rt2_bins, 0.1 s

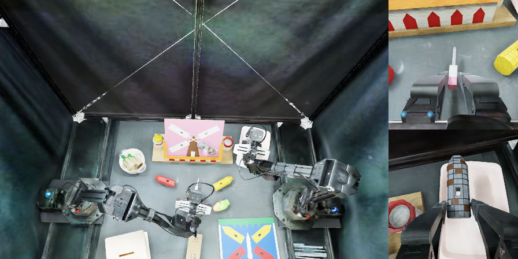R 271 -264 103, 76 -15 -63, -19 -98 0, 32. L 56 -18 36, 85 -14 -51, -16 -99 1, 11. Camera -217 18 1244, 43 -2 -90, 2 -100 3

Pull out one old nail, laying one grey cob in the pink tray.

0 128 128 119 128 128 128 255 127 128 130 128 128 128 255
